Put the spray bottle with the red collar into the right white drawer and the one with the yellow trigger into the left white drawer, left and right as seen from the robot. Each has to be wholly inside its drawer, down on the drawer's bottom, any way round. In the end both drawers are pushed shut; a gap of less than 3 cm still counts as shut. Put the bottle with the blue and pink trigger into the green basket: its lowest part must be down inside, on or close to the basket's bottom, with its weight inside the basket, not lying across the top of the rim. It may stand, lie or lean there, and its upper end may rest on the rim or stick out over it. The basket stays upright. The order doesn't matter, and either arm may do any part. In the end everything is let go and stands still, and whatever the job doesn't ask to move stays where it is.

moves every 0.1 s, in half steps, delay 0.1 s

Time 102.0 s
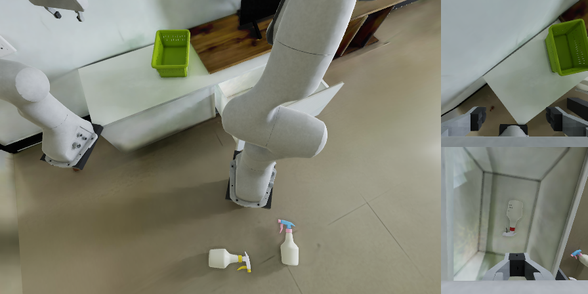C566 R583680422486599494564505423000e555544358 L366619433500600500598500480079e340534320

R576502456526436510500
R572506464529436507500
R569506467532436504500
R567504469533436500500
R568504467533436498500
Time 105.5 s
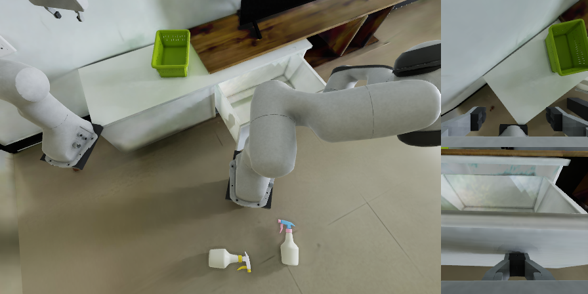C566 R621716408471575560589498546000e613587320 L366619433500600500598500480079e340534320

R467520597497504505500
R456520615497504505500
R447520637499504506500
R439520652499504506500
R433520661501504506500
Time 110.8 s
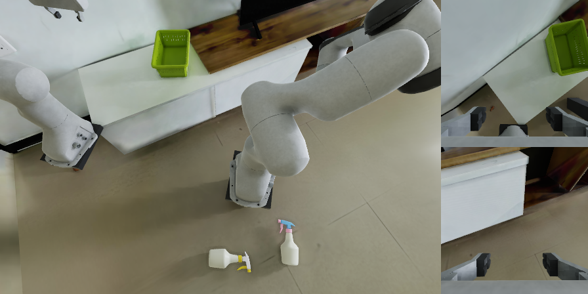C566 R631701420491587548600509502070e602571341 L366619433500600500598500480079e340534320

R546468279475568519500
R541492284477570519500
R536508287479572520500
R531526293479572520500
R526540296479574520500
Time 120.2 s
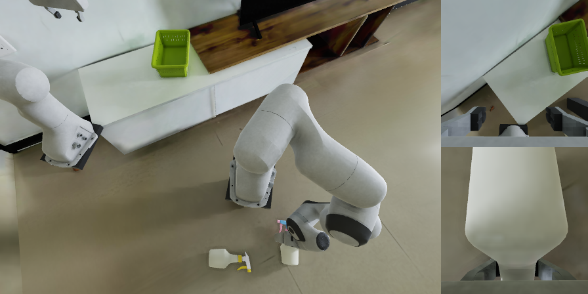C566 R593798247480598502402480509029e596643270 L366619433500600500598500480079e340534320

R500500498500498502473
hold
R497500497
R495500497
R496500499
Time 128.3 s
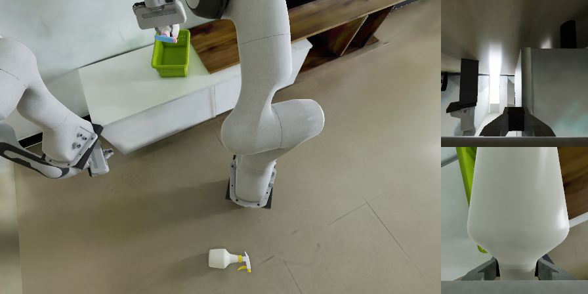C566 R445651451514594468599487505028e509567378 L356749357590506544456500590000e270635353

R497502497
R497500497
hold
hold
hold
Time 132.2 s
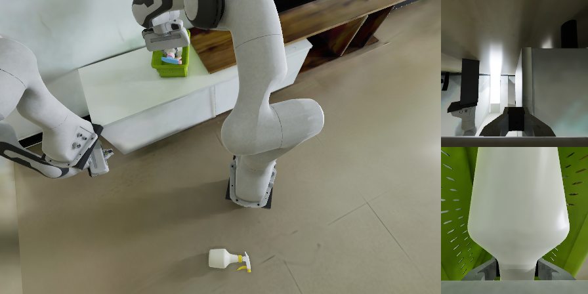C566 R444678450512594467599489506028e507578383 L356749356590506543456500590000e270635353

hold
R498500501500502500531
R498500500500500500531
R498500500500500500529
R498500500500500500508
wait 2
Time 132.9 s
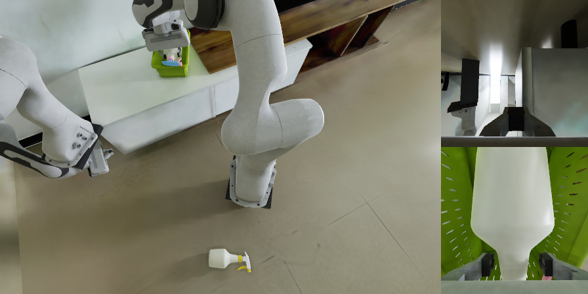C566 R445678450512594467599489506057e507578383 L356749356590506543456500590000e270635353

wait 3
R498482501
R497464503
R497428505
R499400506
R501372506
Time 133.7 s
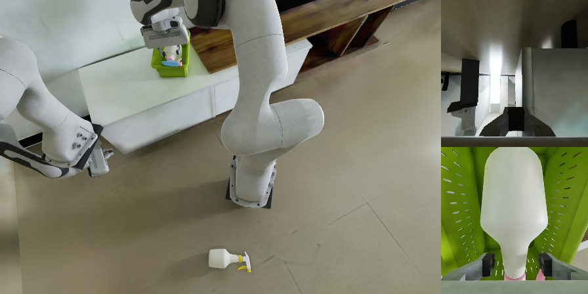C566 R444672451512594469599489506057e508575382 L356749356590506544456500590000e270635353

R501356506
R499370506494502501500
R495390503493502503500
R494436499491502504500
R495474497491502504500
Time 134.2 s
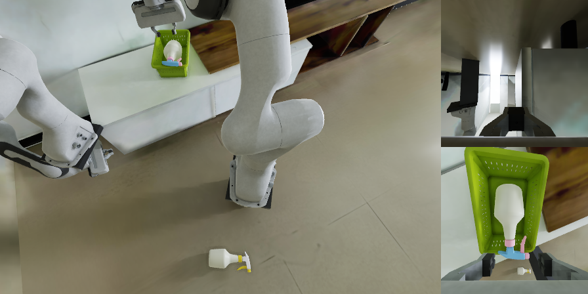C566 R444648453514595471599487506057e508567378 L356749356590506544456500590000e270635353

R495498495491502504500
R495506495491502504500
R495506495491502504500
R495506495491502504500
R495504497493502504500
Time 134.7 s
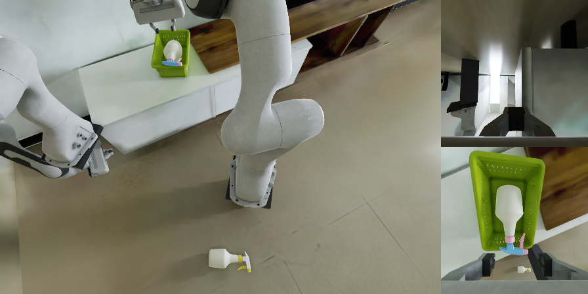C566 R444647452514594469599488506057e509567378 L356749356590506544456500590000e270635353

R496502501495500503500
R497500503
R497498503
hold
hold
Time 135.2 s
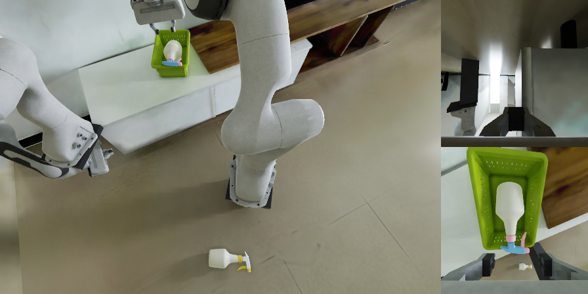C566 R444648453512594467599489505057e508568378 L356749356590506544456500590000e270635353

hold
hold
hold
hold
hold
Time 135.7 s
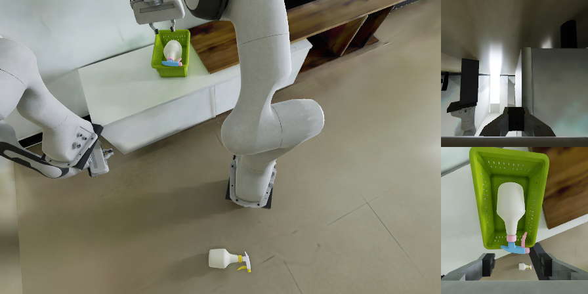C566 R443648452512594467599489506057e508568378 L356749356590506544456500590000e270635353

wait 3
L501498506
L499498512502500499500
L499498512
L502500517
L503502521
L507504522e500502492
L511504521e500502490
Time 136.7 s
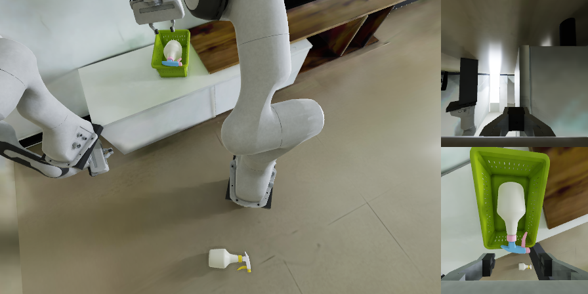C566 R443648452512594467599489506057e508568378 L356749358590504544456499590000e269635353

L514504518
L518506512
L518508510
L519508509
L518510510
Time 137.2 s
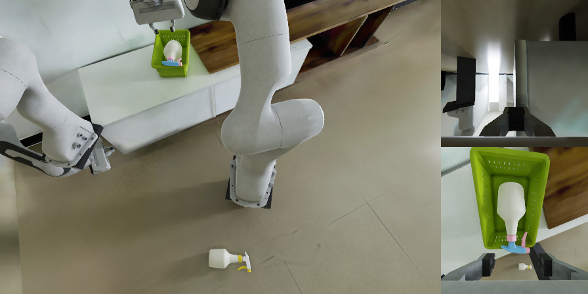C566 R443648452512594467599489506057e508568378 L358748360589503545455499589000e270635353

L518510510
L518512510e502508482
L520512511e503508480
L520512509
L521512507
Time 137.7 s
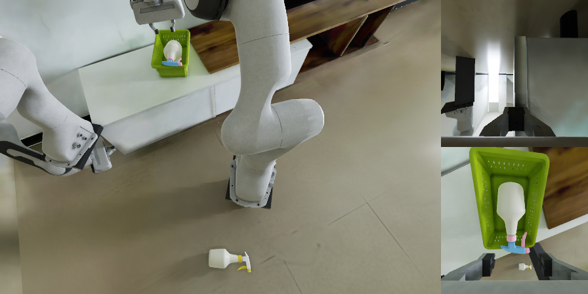C566 R443648452512594467599489506057e508568378 L359748361589504546454499589000e270635352

L521512505498506501500
L521512507498508501500
L523512507498508500500
L500500500500500500500
hold
hold
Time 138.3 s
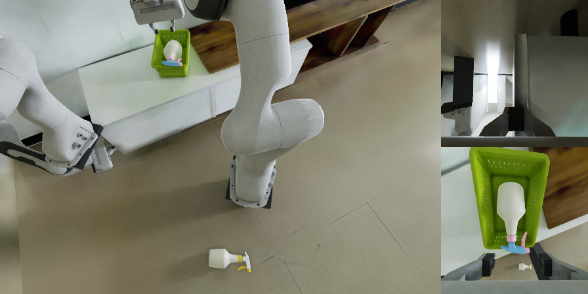C566 R443648452512594467599489506057e508568378 L360747362588504547453500588000e270635350

hold
hold
Le499500514
Le500500516
hold
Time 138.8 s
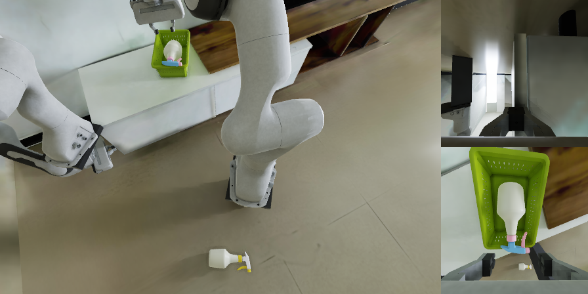C566 R443648452512594467599489506057e508568378 L360747362588504548452499588000e270635349

hold
R491502486500494502513 L513502505498510501500
R480502473500490502513 L522502509498514501500
R458506443499478504506 L532502514498512501500
R500500500500500500500 L500500500500500500500
R500500500500500500500 L500500500
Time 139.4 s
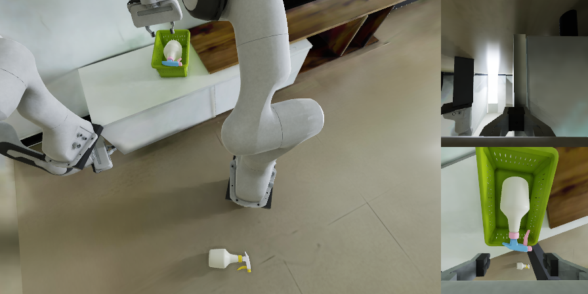C566 R440648448514593467599490512069e507568378 L360747362588505546454499589000e269634350

R511498513 L495500497
R508500510 L497500495
R503498505 L497500495
R499498504 L497500495
R499498504 L497500495
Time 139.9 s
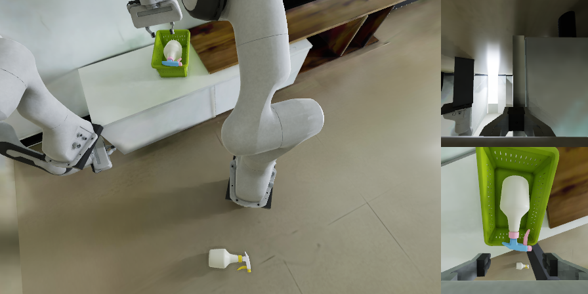C566 R441648449514593467599489511069e507567377 L359747362589505546454499589000e269634350

R496498499 L508500502500502498500
R493498494500498502500 L521500507499506498500
R485500484499494504500 L530500511499506498500
R477500474501490504500 L539502517
R468502462501486504500 L540504512
R464504452503482505500 L543504508
R445508419503468507500 L547504503
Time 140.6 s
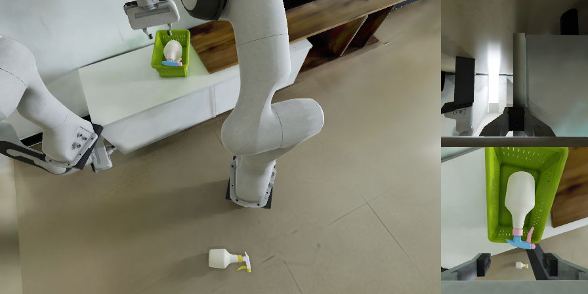C566 R437649445514593466598491516069e506566376 L360747362589505545455500589000e269634350

R428510386502456509500 L550504496e509524490
R419512355500446508500 L554504488e510526486
R419512339502440509500 L558504479
R429514333502438511500 L562504472
R439514331500436510500 L566504464
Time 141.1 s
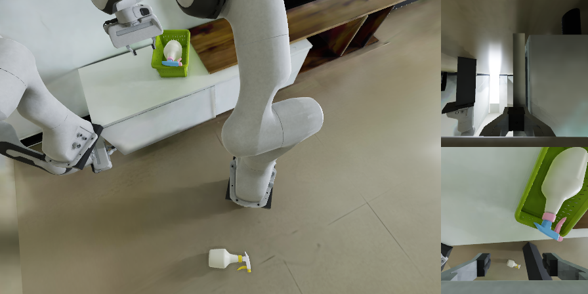C566 R421651420518593469588498547069e503561371 L361747360590506544456500590000e269634350

R453514333500436510500 L569504459
R462516333500436510500 L571504453
R468516332499436512500 L574504450e519540455
R475516330497434512500 L575504446505500497500e520540451
R483516327497432512500e492454440 L577504444507498497500
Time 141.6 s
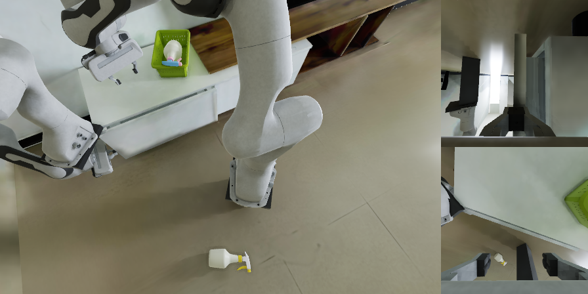C566 R410654387524594475562505579069e500554362 L364747353590506543457502590000e270635346

R492516327498432510500e492456438 L577504442507498497500
R502516328498432510500 L581504437507500497500
R509514325498430510500 L582504433507500497500
R518516328497428512500 L585504426507500496500e530546441
R526518329495428511500 L589504418507500496500e536546428
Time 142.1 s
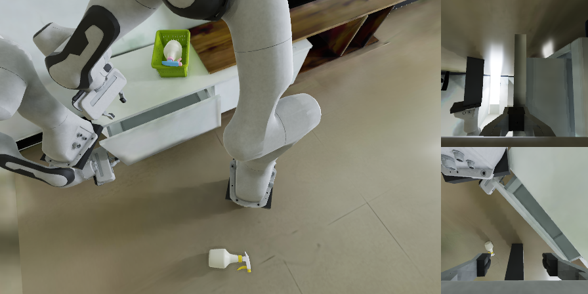C566 R408657352529594482521512597069e497549354 L369747342590507544456502590000e272637337

R533524333493428511500 L595504410507500496500
R539528337493426511500 L599504402507498497500
R542536341493426511500 L601504396505498497500
R545542344491426510500 L603504395503496495500
R550548350492426508500e476496461 L600504400503496495500e578526379
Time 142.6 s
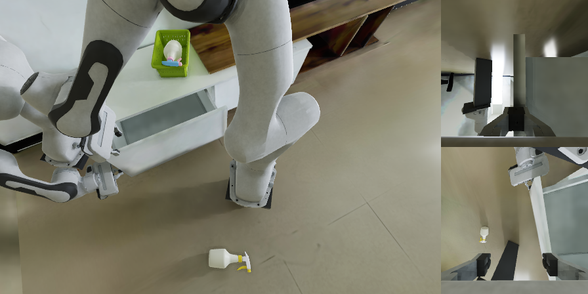C566 R415663320532594491473518594069e494547347 L378747323590507543457500590000e278638321

R552554352490426508500e467504465 L596504408503498495500
R553562354488426507500 L590504423503498495500
R555568357486426505500 L583504435504498493500e569526428
R557578357485426505500 L578504449504498493500e564524439
R558586358483426502500 L574504458504498493500
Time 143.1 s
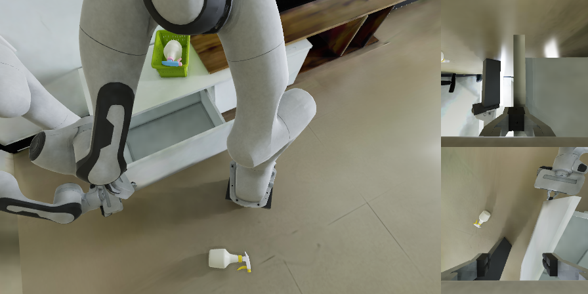C566 R426673292531595503430520569069e487549340 L387747305590508543457500590000e288637304

R561594362482428500500 L570504465504496493500
R565602365480428497500 L566504473504498493500e558520454
R568608370480428497500 L564504480506498493500e558518456
R570612371480428497500e412586446 L561504486504498493500
R573618373482430496500e413592434 L556504499503496495500
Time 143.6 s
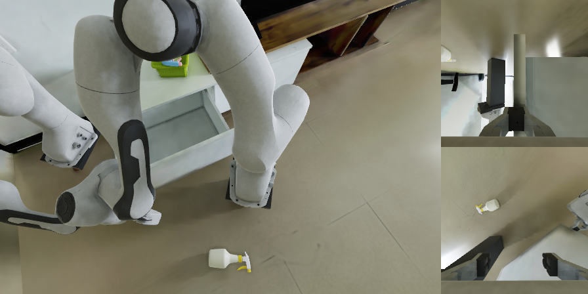C566 R439690268528595511406524526069e474559332 L391747297590507542458500591000e293636298

R575620376483428494500 L552504506503496495500e544514469
R574624380485428494500 L548504514503496495500e542514471
R574628380485428494500 L545504517503496495500
R577632385485430492500 L544506521503494495500
R582634388483430492500 L544506523505494495500
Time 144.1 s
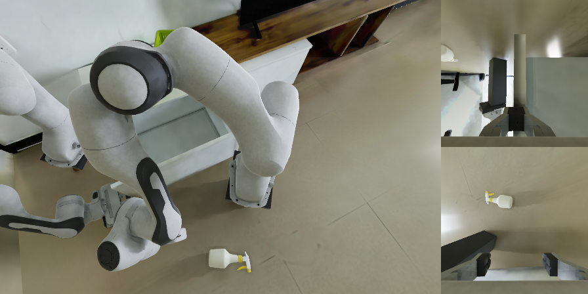C566 R456711248524596518407527477069e461576317 L392747295590507542458501591000e296635294

R587636391483430492500 L544506523505496495500e536516478
R592636397486430490500 L544506523505496495500e539514476
R599636402486430490500 L544506523503494495500
R602636407488430491500 L544506523503492495500
R607636414488430491500 L544506523503494495500
